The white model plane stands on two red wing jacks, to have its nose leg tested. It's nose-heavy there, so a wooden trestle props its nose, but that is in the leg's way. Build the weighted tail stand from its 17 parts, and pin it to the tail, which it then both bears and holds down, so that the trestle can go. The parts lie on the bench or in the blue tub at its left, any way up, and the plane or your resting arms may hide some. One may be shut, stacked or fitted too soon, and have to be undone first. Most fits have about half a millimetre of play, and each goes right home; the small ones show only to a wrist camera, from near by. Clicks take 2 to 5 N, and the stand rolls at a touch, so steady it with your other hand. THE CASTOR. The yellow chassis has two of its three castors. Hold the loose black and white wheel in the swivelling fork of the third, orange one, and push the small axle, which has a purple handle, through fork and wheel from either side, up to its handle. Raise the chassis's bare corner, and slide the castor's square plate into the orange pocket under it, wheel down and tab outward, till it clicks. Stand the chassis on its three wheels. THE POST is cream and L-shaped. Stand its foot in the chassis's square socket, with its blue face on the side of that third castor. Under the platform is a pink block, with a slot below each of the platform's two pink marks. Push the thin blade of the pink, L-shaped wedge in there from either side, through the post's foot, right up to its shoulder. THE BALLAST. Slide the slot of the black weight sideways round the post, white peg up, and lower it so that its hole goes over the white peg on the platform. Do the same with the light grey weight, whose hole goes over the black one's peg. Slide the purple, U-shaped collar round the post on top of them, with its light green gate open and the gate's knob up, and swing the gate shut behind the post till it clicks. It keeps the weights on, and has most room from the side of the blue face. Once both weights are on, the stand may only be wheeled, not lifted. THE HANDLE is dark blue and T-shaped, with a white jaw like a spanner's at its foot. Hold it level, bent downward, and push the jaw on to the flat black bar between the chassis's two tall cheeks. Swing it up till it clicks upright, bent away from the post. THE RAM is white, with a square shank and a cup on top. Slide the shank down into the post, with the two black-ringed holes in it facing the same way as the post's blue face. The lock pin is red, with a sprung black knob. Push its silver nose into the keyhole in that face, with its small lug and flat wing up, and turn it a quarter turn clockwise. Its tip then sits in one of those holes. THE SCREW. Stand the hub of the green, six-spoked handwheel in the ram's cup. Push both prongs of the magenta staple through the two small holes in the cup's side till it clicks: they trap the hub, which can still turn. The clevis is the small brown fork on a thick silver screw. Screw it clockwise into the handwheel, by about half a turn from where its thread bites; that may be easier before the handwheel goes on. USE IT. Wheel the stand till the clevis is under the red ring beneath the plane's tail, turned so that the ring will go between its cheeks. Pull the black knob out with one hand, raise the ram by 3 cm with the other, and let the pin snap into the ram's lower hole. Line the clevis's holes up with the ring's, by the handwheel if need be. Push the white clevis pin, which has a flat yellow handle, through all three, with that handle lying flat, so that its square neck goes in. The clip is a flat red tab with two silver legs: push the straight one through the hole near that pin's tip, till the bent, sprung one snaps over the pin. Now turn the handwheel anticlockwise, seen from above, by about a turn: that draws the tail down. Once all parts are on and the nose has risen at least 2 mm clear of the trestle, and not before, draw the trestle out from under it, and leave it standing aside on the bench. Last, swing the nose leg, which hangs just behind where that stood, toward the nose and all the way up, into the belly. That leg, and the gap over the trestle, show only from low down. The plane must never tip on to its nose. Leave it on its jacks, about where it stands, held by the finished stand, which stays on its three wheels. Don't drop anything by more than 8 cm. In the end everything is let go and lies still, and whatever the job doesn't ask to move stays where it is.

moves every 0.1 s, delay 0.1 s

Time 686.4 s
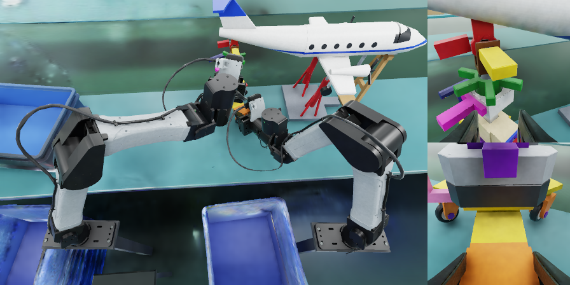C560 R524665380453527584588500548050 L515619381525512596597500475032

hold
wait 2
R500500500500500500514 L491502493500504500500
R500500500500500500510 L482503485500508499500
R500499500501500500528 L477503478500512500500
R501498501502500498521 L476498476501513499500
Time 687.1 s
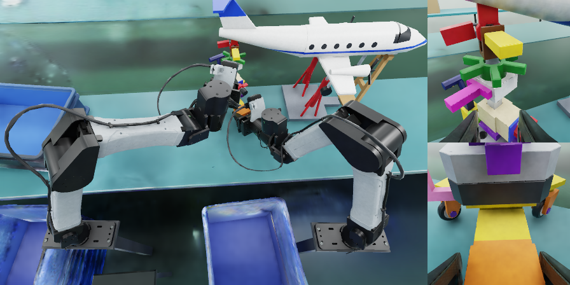C560 R524666380453528584587502548066 L511622377529512595596500470032

R501498501502500498510 L476501476501513500500
R501498501502500498500 L474507478500512502500
R507494488502500498500 L482507488499509502500
R513491475 L492503497499505501500
R512489477 L499499502
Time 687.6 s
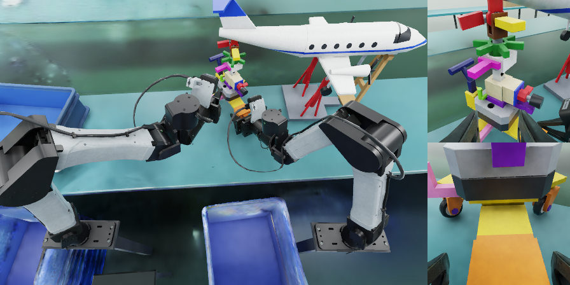C560 R525667377453529583587502549081 L502623366543512590590501457032

R511480480504501501500 L499500503
R515478480504502501500 L498500504
R525483484498503496500 L497500504
R531485492493505493500 L497499504
R539487495489505492500 L498499502
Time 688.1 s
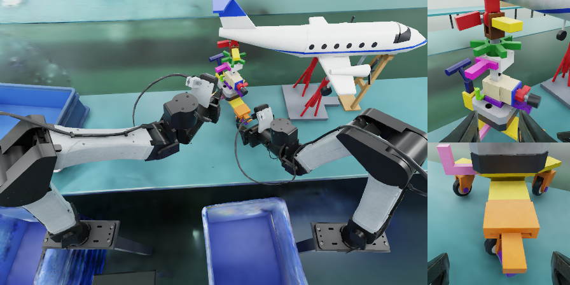C560 R530665367453535581586500550081 L502623367544512589590500455032

R545490495487504492500
R535491497491503495500
R529495492491500496500
R531503486487499495500
R527500489490500496500
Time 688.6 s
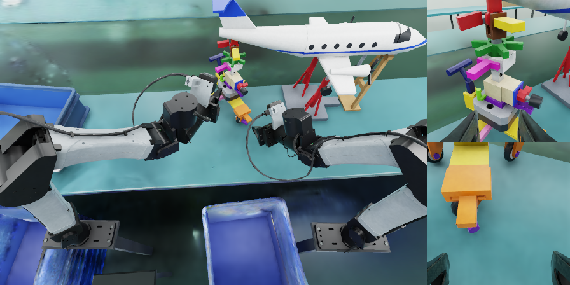C560 R544666363463557573589499546081 L502623367544512589590500456032

R525497487491500498500
R528502481487500497500
R526501483489500497500
R524498481490500498460
R525500476488499498460
